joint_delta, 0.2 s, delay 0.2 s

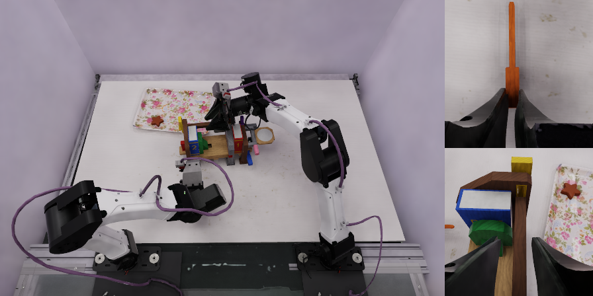R joints 27 126 100 -12 -67 -36, 407 66 157, -13 96 -25, 99 14 1, 33. L joints -67 80 40 -33 -42 -67, 182 111 48, 70 7 -71, 12 -99 2, 13. Camera -189 24 952, 53 -1 -85, 0 -100 0

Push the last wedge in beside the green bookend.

R500505501504514500501 L506589557544482515487
